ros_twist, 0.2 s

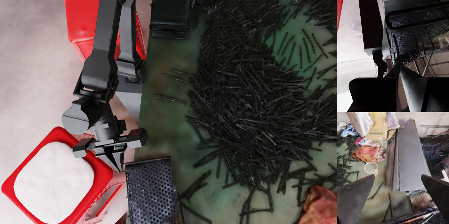R 352 -335 267, 75 -2 -66, -2 -100 1, 86. L 24 -6 160, 31 -80 -52, 95 22 22, 1. Camera 153 -1 747, -2 26 -97, 100 9 0

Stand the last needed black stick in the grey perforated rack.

right_twist: {linear: {x: 0.000, y: 0.000, z: 0.000}, angular: {x: 0.00, y: 0.00, z: 0.00}}
right_gripper: {position: 0.086}
left_twist: {linear: {x: -0.003, y: 0.002, z: -0.018}, angular: {x: 0.00, y: 0.00, z: 0.00}}
left_gripper: {position: 0.000}
